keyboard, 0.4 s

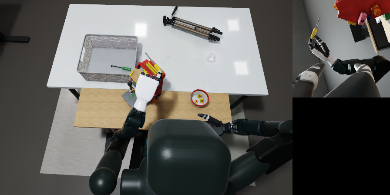R 228 903 263, -88 -24 40, -36 89 -27, 53, tips -27 42 215, -20 110 209, -28 67 143, -46 80 131, -69 90 130. L 55 719 423, 56 13 82, -6 -98 19, 18, tips 8 74 218, 2 114 213, 16 73 152, 34 84 140, 58 94 142. Camera 1137, -1 92 39, 100 1 0

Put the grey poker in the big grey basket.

R> z6 L> a35 f1 w36 k3 q9 l1 x18
